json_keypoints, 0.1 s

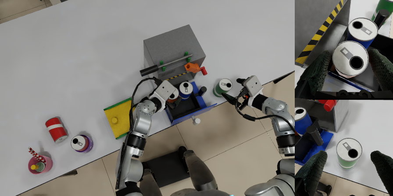R 330 -307 106, 78 32 -54, 38 -93 0, 73. L 387 -90 91, 35 -73 -59, -90 -43 1, 60. Camera 175 81 869, 28 -10 -96, -33 -94 0
{"right": {"points": [236.3, -345.1, 170.7, 312.2, -263.7, 105.8, 347.3, -350.3, 105.7]}, "left": {"points": [345.6, -1.8, 161.8, 351.1, -106.9, 91.6, 423.0, -72.1, 90.7]}}

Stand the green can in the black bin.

{"right": {"points": [244.9, -341.3, 164.3, 320.7, -260.0, 99.0, 355.9, -347.2, 99.1]}, "left": {"points": [346.0, -1.6, 162.3, 351.5, -106.7, 92.5, 422.5, -72.7, 91.3]}}
